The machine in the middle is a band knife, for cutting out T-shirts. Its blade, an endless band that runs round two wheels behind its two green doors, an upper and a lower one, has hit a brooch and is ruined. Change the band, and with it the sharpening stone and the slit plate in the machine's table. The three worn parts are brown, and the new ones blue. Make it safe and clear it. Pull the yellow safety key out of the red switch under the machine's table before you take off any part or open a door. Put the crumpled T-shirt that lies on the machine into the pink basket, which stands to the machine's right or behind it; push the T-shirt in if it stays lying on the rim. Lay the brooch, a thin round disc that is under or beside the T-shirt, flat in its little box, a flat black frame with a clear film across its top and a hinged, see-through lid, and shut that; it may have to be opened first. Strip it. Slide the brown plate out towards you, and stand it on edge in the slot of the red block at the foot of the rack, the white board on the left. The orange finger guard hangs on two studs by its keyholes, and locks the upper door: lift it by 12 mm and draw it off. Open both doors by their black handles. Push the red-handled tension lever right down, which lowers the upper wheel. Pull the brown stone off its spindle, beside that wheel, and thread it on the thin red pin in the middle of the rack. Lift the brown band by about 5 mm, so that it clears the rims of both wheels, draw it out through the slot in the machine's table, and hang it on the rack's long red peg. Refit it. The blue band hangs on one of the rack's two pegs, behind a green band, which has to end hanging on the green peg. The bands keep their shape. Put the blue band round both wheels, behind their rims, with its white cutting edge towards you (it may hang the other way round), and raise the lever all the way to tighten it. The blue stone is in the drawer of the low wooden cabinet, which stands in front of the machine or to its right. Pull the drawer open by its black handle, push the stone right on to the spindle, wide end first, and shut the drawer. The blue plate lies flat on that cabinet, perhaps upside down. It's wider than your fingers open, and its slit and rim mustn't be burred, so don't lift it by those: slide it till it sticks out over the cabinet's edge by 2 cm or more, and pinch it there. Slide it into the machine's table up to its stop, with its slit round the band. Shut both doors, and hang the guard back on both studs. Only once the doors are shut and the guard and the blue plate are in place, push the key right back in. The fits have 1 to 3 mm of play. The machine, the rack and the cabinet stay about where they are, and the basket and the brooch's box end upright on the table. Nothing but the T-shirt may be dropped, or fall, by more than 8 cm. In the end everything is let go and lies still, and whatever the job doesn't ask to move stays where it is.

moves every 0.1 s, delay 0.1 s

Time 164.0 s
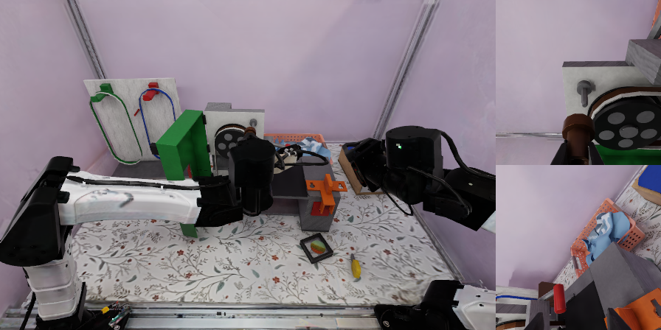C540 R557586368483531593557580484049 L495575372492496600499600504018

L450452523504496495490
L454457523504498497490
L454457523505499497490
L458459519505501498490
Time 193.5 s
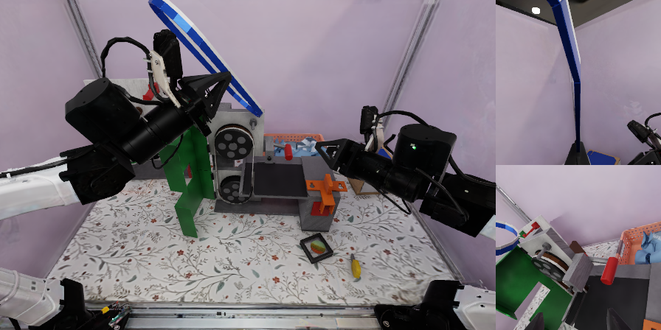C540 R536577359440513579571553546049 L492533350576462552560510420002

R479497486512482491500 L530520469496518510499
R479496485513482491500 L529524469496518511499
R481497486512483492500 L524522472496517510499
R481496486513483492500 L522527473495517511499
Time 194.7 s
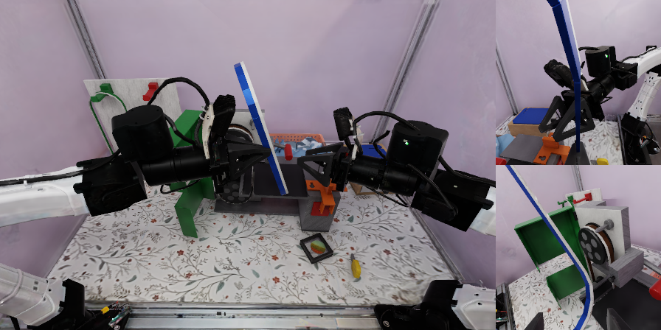C540 R524577349415512551552520583049 L507560330599497517517508402002

R486487488513484494500 L483527483494515511499
R488491489512484493500 L481515478496516509499
R488493491511485493500 L479509476497516507499
R490494492509487494500 L481506480498514505499
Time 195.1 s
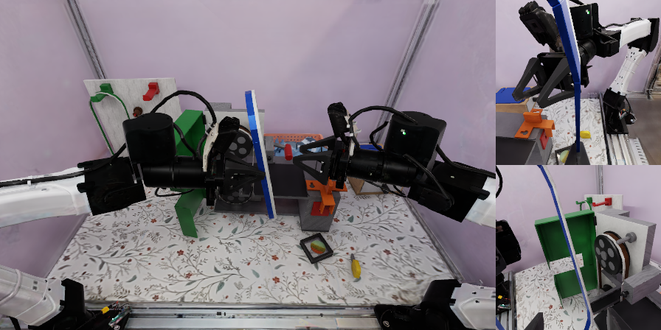C540 R521574346409512541542508591049 L504571328599511504504502400002

R492495492508489495500 L487506481499512505499
R494496493506490496500 L492507483500510504499
R495496495506492497500 L494506484501508504499
R496496496505492498500 L496503485501507503499
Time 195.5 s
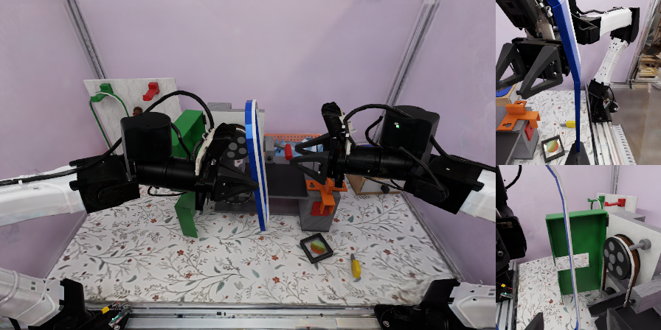C540 R519574345407514534534501594049 L502573324599516494495498400002

R496496496505493498500 L497503486502507503499
R496495496504493498500 L497501486502507503499
R496494496504494498500 L498500486502507502499
R497494496503495499500 L499497487502506501499
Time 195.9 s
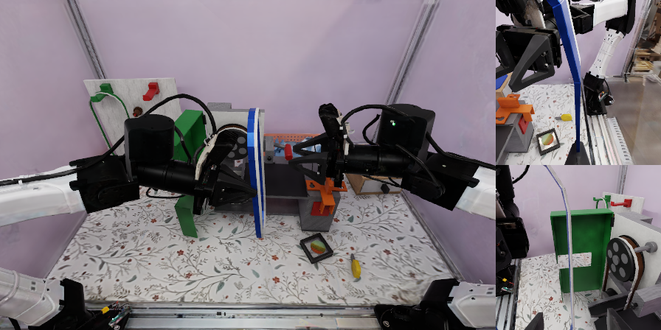C540 R518575345406515530530497595049 L501576322598520491492497400002

R498495497502496499500 L499493489502505499499
R499495497502496500500 L499492491502505499499
R499495498501497500500 L499490493503504498499
R499496498 L500490493503504498499
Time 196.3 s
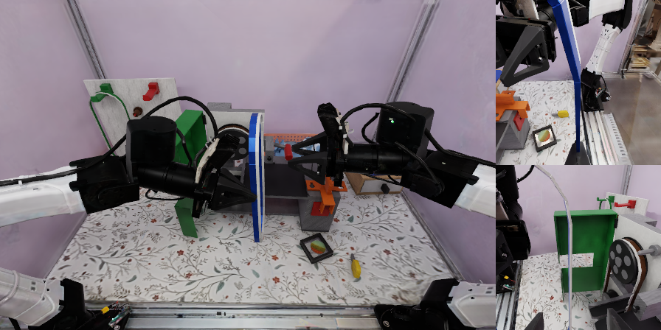C540 R518574345405515528528495596049 L501578321597522489490496401002

R499497498 L500489493503504498499
L500490494502503498499
L500493495502502498499
L500498497
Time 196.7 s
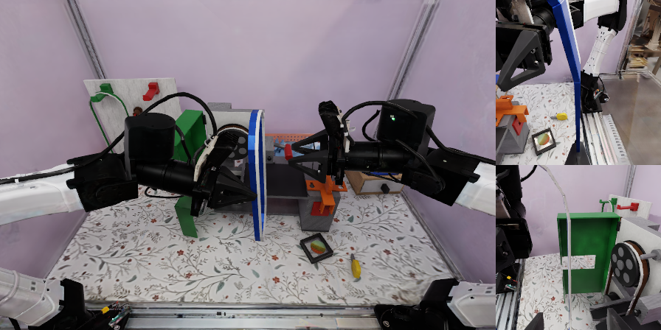C540 R518573344405515526526495596049 L501575320597521487487498401002

hold
hold
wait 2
R489503501499498498492
R479505502498496497492
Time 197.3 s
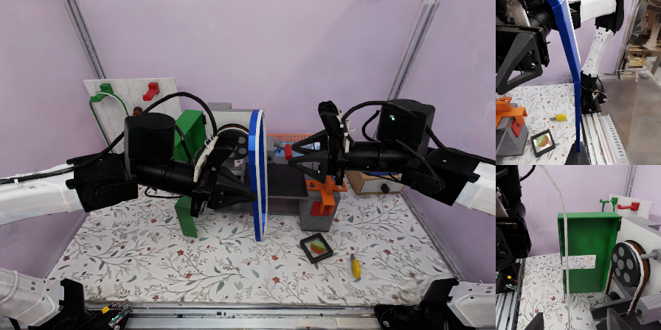C540 R517573344405515526526495597048 L501575319597521487487499401002

R471507502497494496493
R471509500497494496500
R476508498497495497500
R486503497499496498500
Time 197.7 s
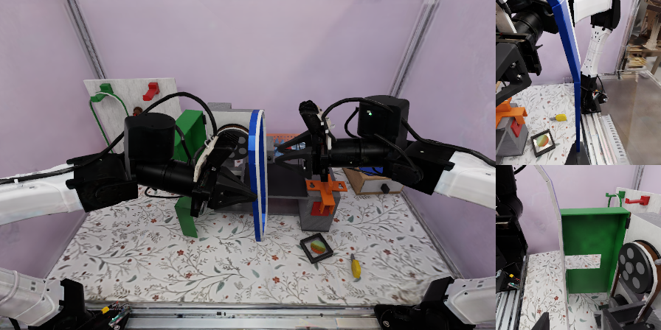C540 R511575346404519522522497598040 L501575319597521487487499401002

R488501497499497499500
R489501496499497499500
R487502496499496499500
R489503495499497499500
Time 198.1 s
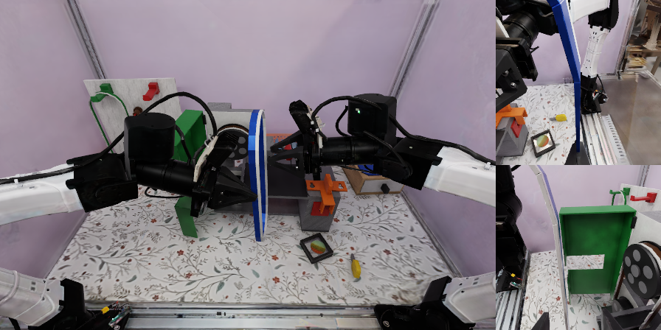C540 R507576347404521519519498598040 L501575319597521487486499401002

R490503495499497498500
R490502494499497499500
R489500495499496499500
R489502496499497499500
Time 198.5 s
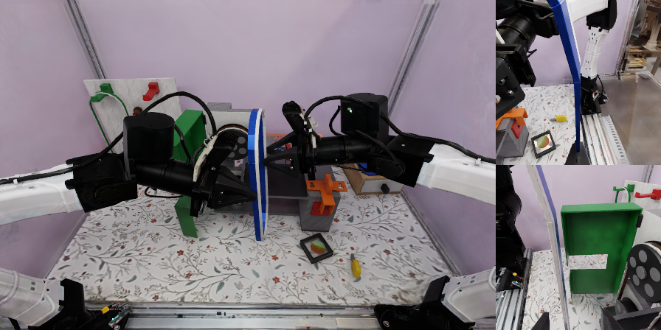C540 R505577347404522518518499598040 L501575319597520487486499401002

R492502495499497499500
R494502494
R496500493
R496499493
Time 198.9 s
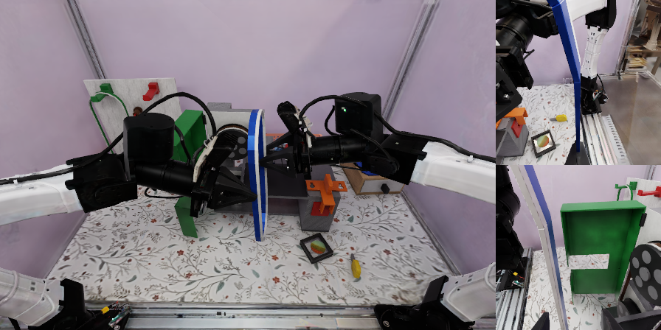C540 R503578348404523517517500599040 L501575319597520487487499401002

R496500493500498500460
R496500493500498500460
R497500495500498500476
hold
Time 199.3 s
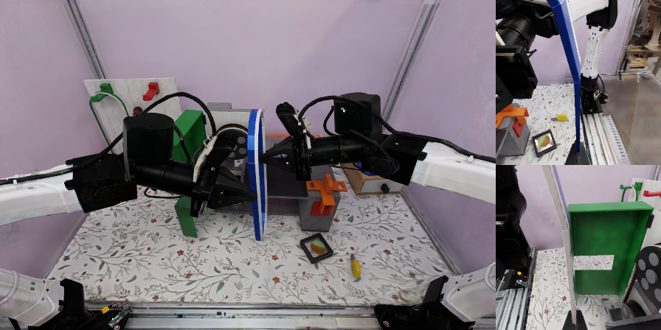C540 R502577346404523514515500599002 L501575319597520488487499401002

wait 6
L500500500499501500535
L500500500499501500535
L500501500499501500528
R502498502
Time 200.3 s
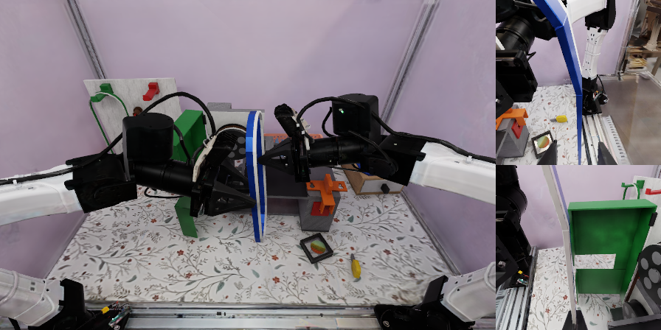C540 R502578345404524514514501599002 L501575319597520487486499401035

R502496502 L500502501
R502496502 L500503502
R502496502 L500503502
R502496502 L488500505
R502497501 L476498508499499502500
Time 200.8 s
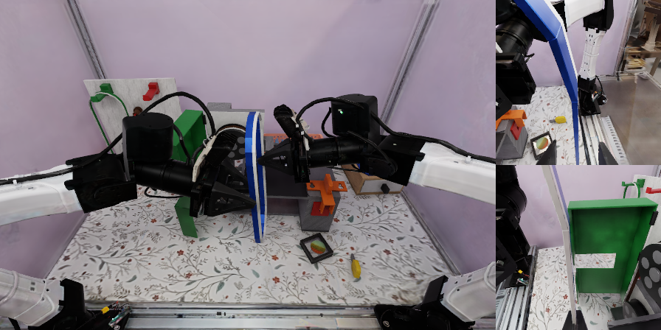C540 R502578345404524514514501599002 L501574318597519486486499401035

R501496500 L467497508
R501496500 L464496506
R501497500 L468499500
R501497500 L478505498500502503500
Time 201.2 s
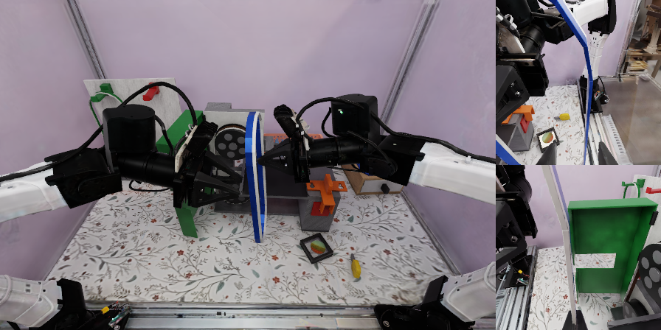C540 R502578345404524514514501599002 L494572322598518488488499401035

R501497500 L483509499500501504500
R501497500 L485510500499501504500
R501497500 L485509501500501503500
R501497500 L485506501
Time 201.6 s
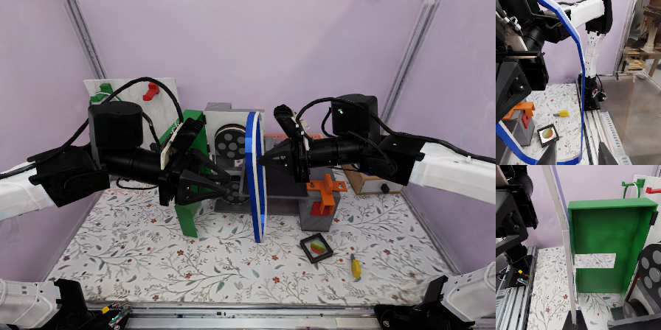C540 R502578345404524514514501599002 L489570322597518487487499401035

R501497500 L486506500
R501497500 L487505499
R501498500 L487506499
L490506499499500503500
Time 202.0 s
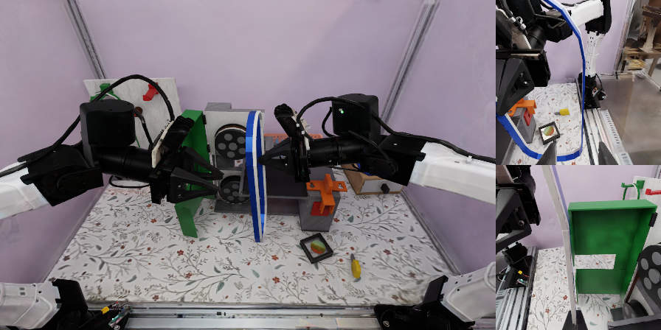C540 R502578345404524514514500599002 L485570322597518487487499401035

L493507499499500503500
L495508499499500503500
L496507500
L496507500
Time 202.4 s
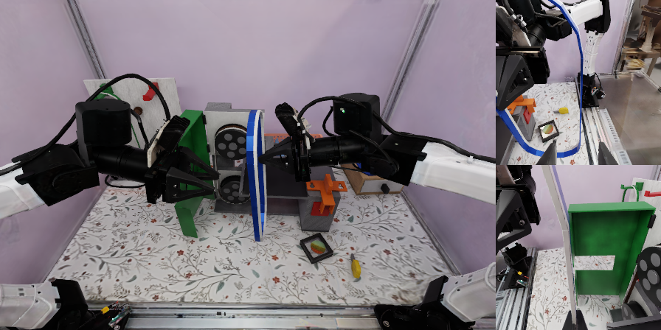C540 R502577345404523514514500599002 L484570322597518486486499401035

L497506500
L498504500
L499502500
hold
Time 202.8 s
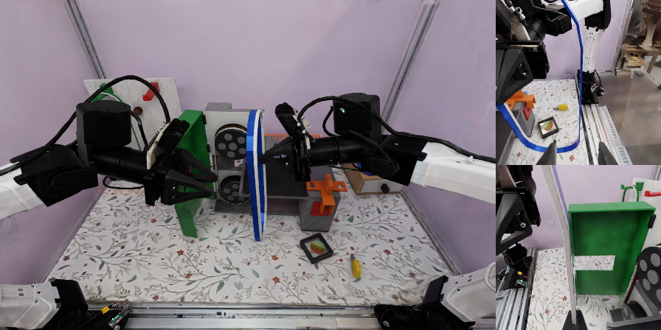C540 R502577345404523514514500599002 L483571322597520487487498401035

hold
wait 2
R514499500 L501498506500495501500
R529498501499499501499 L501497512499490502500
R543497499498499502499 L498496520499485503505
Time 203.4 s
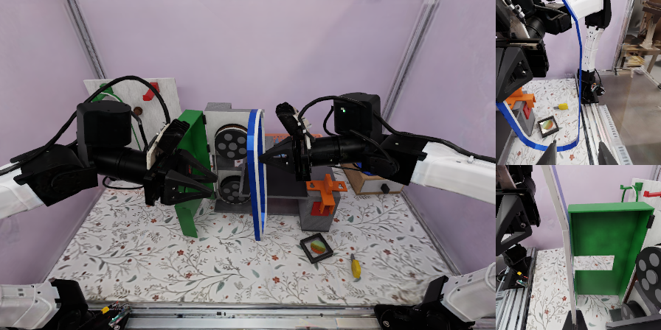C540 R502577346404523514515500599002 L483571322597521487487498401035

R548502492496497501499 L495494526499481504505
R544509486494494500499 L492492529498479503500
R540515483493493499499 L496495527499478502500
R540520483492493498499 L502500523500478501500
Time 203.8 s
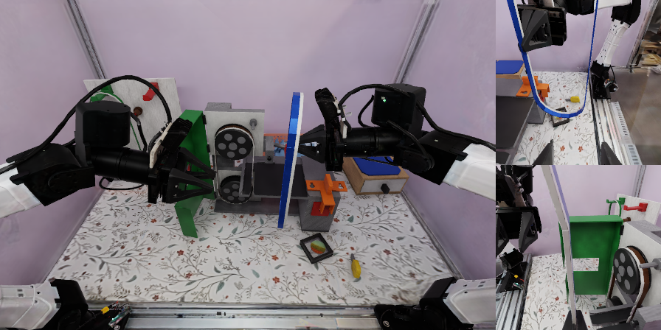C540 R517570348403516519518497598002 L482574327597525498499497400040

R539521482492493498499 L506504518500479501500
R540521481493494498499 L512511519499479501500
R540522480494494498499 L516513524499478500500
R538524480493495498499 L518511528500477499500
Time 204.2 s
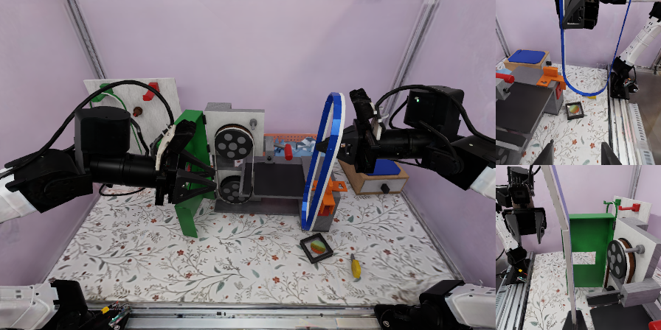C540 R533570346403514519518497598002 L482577332594530516518497402040

R528529491494497495499 L522512535500474499500
R518533502495498493499 L525515541500471499500
R506533504494497493499 L526516545500469498500
R501528503493497495499 L524515547501467497500
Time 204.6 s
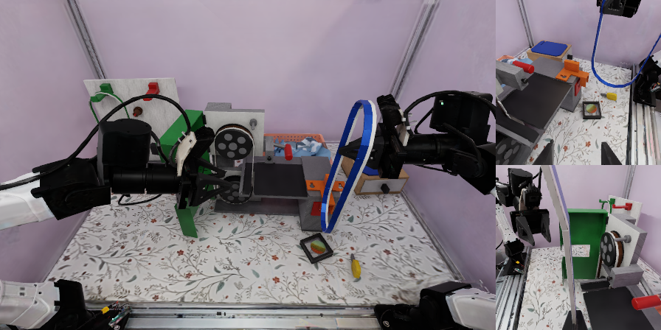C540 R542571344403515521520492598002 L487582338589532531534498406040

R499520498493497497499 L522512546502467496500
R498515496493497498499 L520509545503467494500
R498515497492497499499 L517507544503467493500
R498514497492497499499 L516504542504466492500
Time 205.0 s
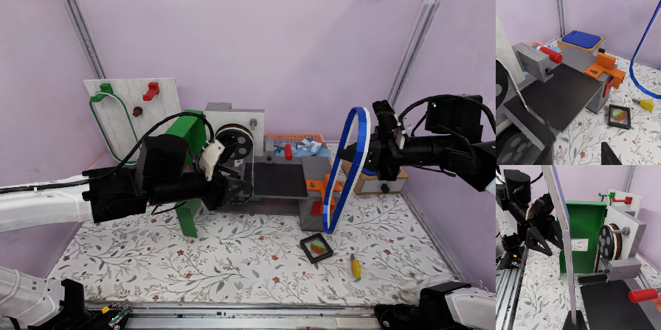C540 R543575346404518521520491598002 L494592349577537552556500417040

R498513497493498499499 L514502540505466491500
R499511498494498499499 L514498538507467490500
R499508498496499500499 L512495536508467489500
R499506499497499500499 L510495534509467489500
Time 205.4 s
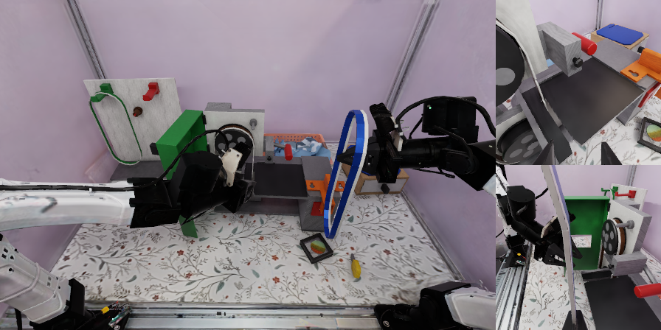C540 R543577345404520519518495598002 L498603359559538571576504435040

R499504499 L507497530510467489500
L505500526510467489500
L503502523510468489500
L502500520510471489500
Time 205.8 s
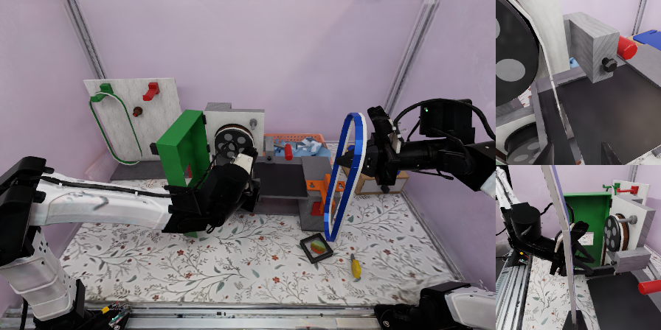C540 R543578345404521518518498598002 L501610369536532588591508460040

L501496516509475489500
L500491514508481490500
L500487513507485490500
L501486512506489491500
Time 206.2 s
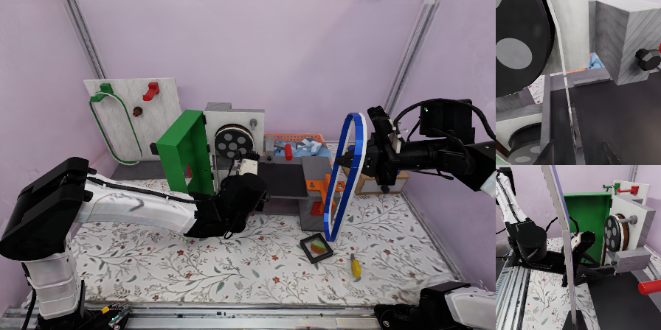C540 R543578345404521518518498598002 L501614375519527594597508478040

L501488512505490492500
L501490511504491493500
L501492512503492494500
L499493514503492494500
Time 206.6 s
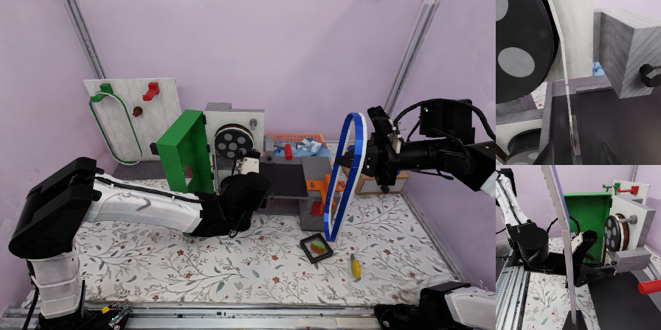C540 R543578345404521518518498598002 L502613376516524596598506482040

L499493512503492494500
L499493509503493495500
L500492506503494495500
L501491505503494495500
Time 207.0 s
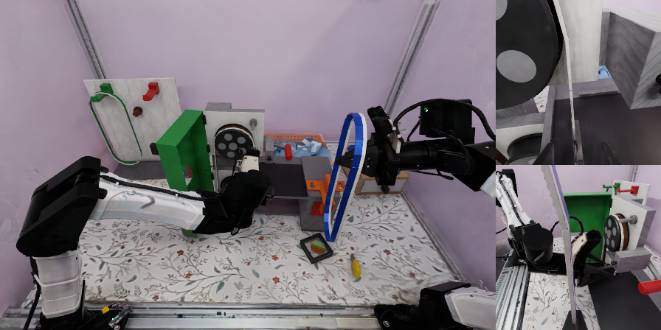C540 R543578345404521518518498598002 L501613378514524596599505484040

L501491505503494495500
L501491505503494495500
L500494504502495496500
L499497502502497497500
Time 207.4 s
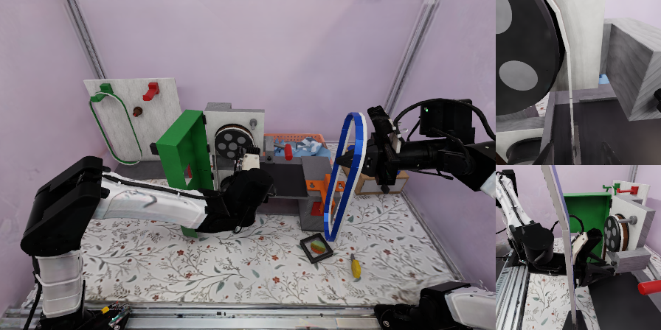C540 R543578345404520518518498598002 L502612379512522597599503487040

hold
hold
hold
L500502499
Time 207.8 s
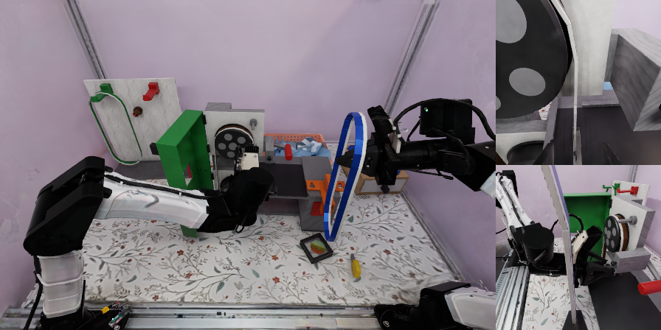C540 R543578345404520518518498598002 L501610380510520597599501490040

L500503499
L500503499
L500503499
L500504499
L500503499
L500505507499499501495
L501506516499498502495
L501507520499497502500
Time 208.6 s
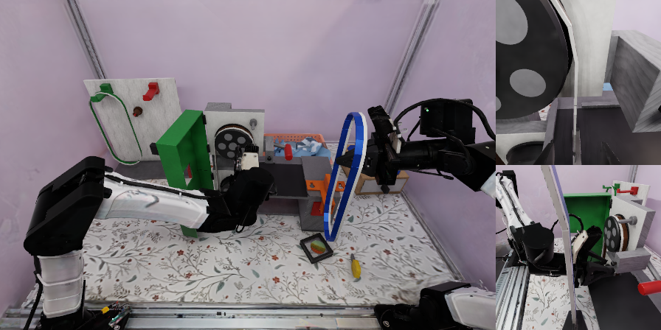C540 R543578345404520518518498598002 L501611380510520597599501490037

L501503523500496501500
L502498521500497500500
L503497519500498500500
L503497513
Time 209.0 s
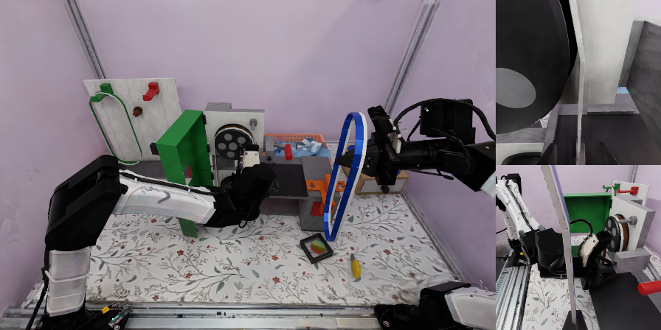C540 R543578345404520518518498598002 L501614387505520598600501494036

L502498508
L502498504
L502498503
L502498502500501501465
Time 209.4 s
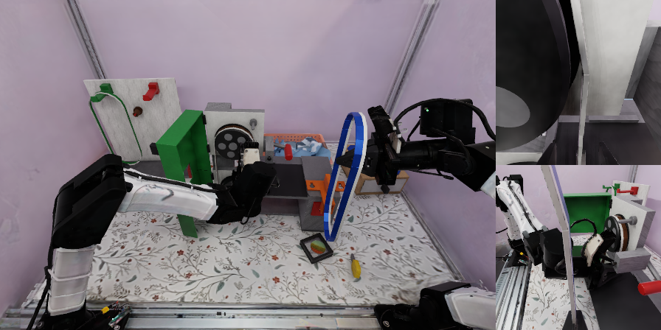C540 R543578345404520518518498598002 L501614389504520598600501496036

L502498502500501501465
L502498502500500501480
L501499502
L501499502
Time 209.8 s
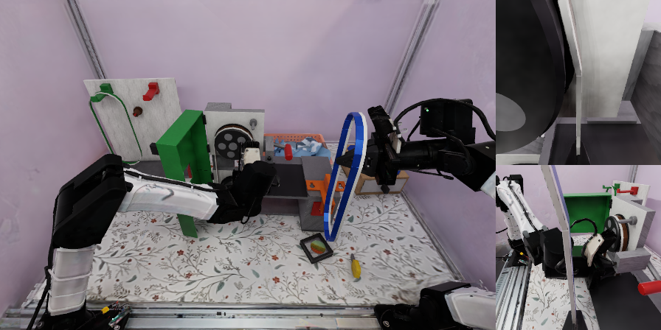C540 R543578345404520518518498598002 L502613389504520598600501495002

hold
L502498496497501500499
L503497491494501498499
L503497488492500497499
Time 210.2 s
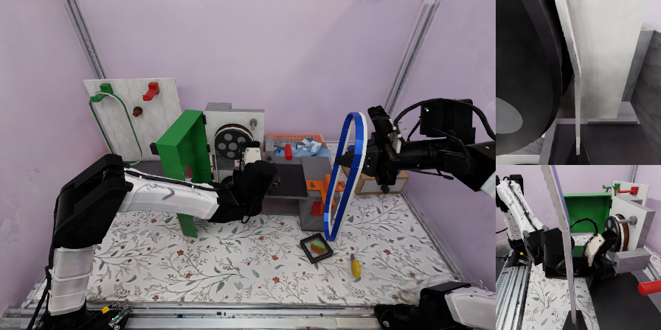C540 R543578345404520518518498598002 L502613389504521598600502496002

L502496486490500497499
L501492487492501497499
L500489488494501498499
L499486486496502498499
